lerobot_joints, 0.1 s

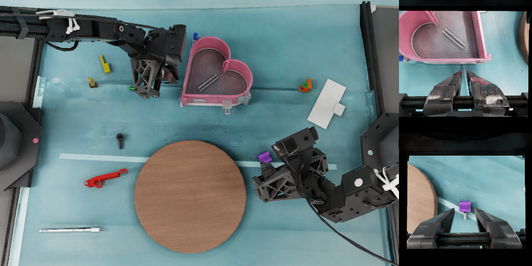R joints 29 8 42 129 -54 -53, -24 -151 54, 55 29 -78, 45 -89 -1, 39. L joints 33 11 32 -54 28 86, 164 70 48, -9 -57 -82, -99 16 0, 7. Camera -184 37 815, 27 -3 -96, 2 -100 4
{"right_j1.pos": 28.7, "right_j2.pos": 8.0, "right_j3.pos": 41.8, "right_j4.pos": 129.5, "right_j5.pos": -53.6, "right_j6.pos": -52.8, "right_grip.pos": 60, "left_j1.pos": 33.0, "left_j2.pos": 11.0, "left_j3.pos": 32.3, "left_j4.pos": -54.0, "left_j5.pos": 28.5, "left_j6.pos": 86.3, "left_grip.pos": 11}

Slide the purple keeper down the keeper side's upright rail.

{"right_j1.pos": 28.6, "right_j2.pos": 8.2, "right_j3.pos": 42.0, "right_j4.pos": 129.3, "right_j5.pos": -53.4, "right_j6.pos": -52.5, "right_grip.pos": 60, "left_j1.pos": 33.0, "left_j2.pos": 11.0, "left_j3.pos": 32.3, "left_j4.pos": -54.0, "left_j5.pos": 28.5, "left_j6.pos": 86.3, "left_grip.pos": 10}
